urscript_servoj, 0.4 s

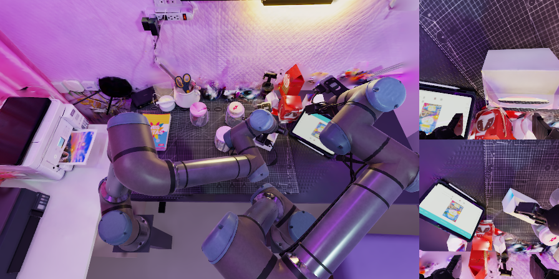R joints 44 -127 110 -95 -71 -40, 371 -412 435, 48 -2 -87, 3 100 -1, 87. L joints 20 -62 90 -148 -76 -35, 446 -301 202, 40 -38 -83, 54 83 -12, 87. Camera -99 -26 1090, 48 2 -88, 1 -100 -2
servoj([0.7701, -2.2187, 1.9283, -1.6515, -1.2340, -0.6977]) # right
rq_move(2) # right
servoj([0.3417, -1.0820, 1.5653, -2.5815, -1.3202, -0.6069]) # left
rq_move(2) # left

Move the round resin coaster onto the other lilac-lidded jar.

servoj([0.5637, -1.1252, 1.8309, -3.1504, -1.5266, -0.2244]) # left
rq_move(1) # left
